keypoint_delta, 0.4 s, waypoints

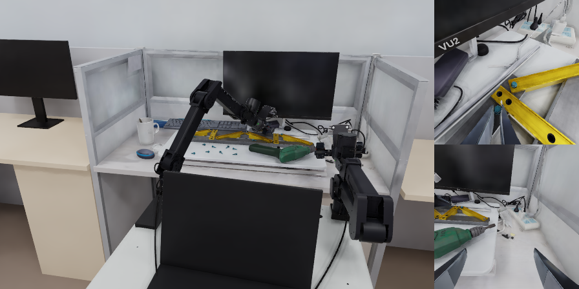R 459 482 1133, 21 11 97, 98 -11 -19, 88. L 264 548 1469, 72 52 46, 54 0 -84, 9. Camera 593, 0 39 92, 100 -1 0

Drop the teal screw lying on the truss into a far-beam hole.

R500500500 L503496500496496509506496494
